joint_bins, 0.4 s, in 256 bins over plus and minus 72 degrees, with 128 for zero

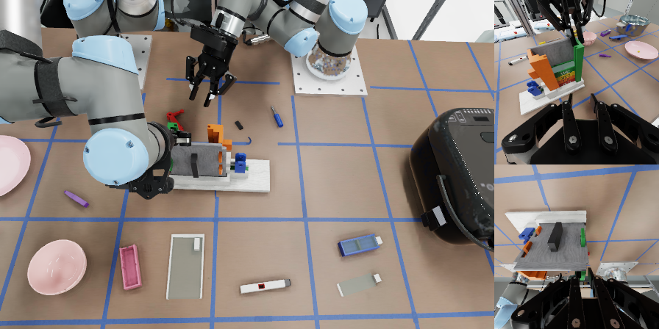R joints 101 -67 82 -67 -81 10, 420 -116 204, -64 3 -77, -4 -100 0, 21. L joints -138 -96 -143 14 104 -13, 283 -49 165, 63 -36 -69, -50 -87 0, 41. Camera 826 17 823, -47 7 -88, 2 100 7

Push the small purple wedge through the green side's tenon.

126 129 119 133 126 135 93 128 128 128 128 128 128 120
